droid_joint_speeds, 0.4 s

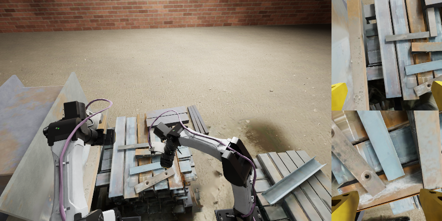R joints 47 114 93 -58 -7 -31, 277 41 105, 5 22 -97, 98 -21 1, 69. L joints 12 76 97 -82 6 12, 275 324 318, 49 0 -87, -2 -100 -1, 94. Camera -110 63 858, 70 -4 -71, -7 -100 -1

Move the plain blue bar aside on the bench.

[0.16, 0.51, 0.66, -0.25, -0.01, -0.29, 0.27, 0.00, 0.00, 0.00, 0.00, 0.00, 0.00, 0.00]
